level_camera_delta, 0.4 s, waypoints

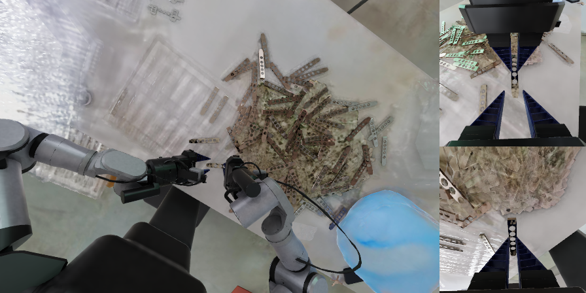R 24 696 -203, -18 98 2, -9 0 -100, 15. L -41 697 -194, 76 64 -7, -9 0 -100, 42. Camera 756, 0 98 -18, 100 0 0

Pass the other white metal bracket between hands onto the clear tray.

R500500500500500500485 L510507499500500500500
